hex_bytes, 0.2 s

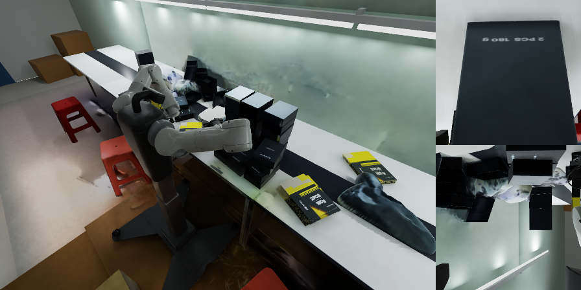R -61 687 989, -33 23 92, -94 0 -34, 67. L -473 901 1345, -53 64 56, -73 0 -68, 79. Camera 974, -1 67 74, 100 1 0

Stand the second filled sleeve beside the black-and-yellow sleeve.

8008008008008008002638068166987F78087F3018
